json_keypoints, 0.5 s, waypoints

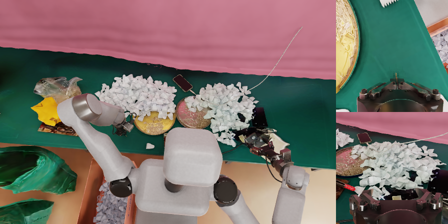R 300 -448 181, 75 31 -58, 39 -92 1, 88. L 325 319 19, 0 0 -100, -90 44 0, 1. Camera -116 31 1236, 46 2 -89, 8 -100 2
{"right": {"points": [209.4, -484.8, 250.9, 279.0, -398.0, 180.7, 320.8, -497.4, 182.0]}, "left": {"points": [324.6, 318.7, 139.5, 315.4, 323.4, 19.4, 334.0, 314.3, 19.5]}}

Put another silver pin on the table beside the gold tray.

{"left": {"points": [325.7, 318.5, 133.9, 316.8, 323.1, 13.9, 335.0, 314.2, 13.9]}}
